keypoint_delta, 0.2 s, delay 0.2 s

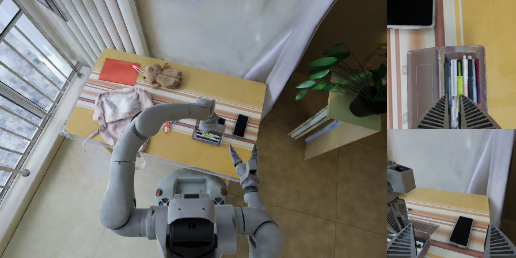R 264 1079 286, 0 38 93, 100 -1 1, 119. L 97 1212 411, 10 99 -2, -28 0 -96, 18. Camera 1277, 1 94 33, 100 -1 0

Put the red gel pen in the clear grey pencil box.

L500487500501500499501501499
